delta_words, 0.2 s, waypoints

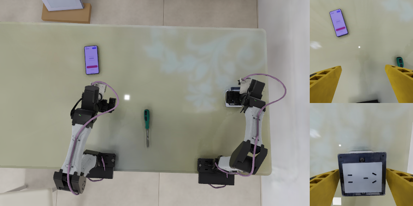R 423 1332 203, 2 95 32, 100 -1 -1, 93. L -251 1240 176, 8 90 43, 98 0 -18, 94. Camera 1422, 0 99 12, 100 0 0

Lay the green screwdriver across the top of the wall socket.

R left 3 up 30 near 2 tipnear 1 tipleft 1 open 1 L right 0 open 1
